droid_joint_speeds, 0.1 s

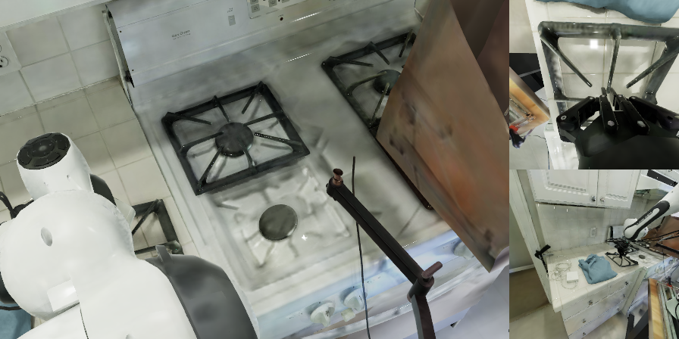R joints -20 5 -8 -139 0 145 94, 235 432 55, 1 -1 -100, 51 86 0, 9. Camera 19 -39 1013, 46 31 -83, 56 -83 0

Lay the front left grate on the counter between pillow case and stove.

[-0.01, 0.04, 0.00, -0.01, 0.01, 0.05, -0.02, 1.00]
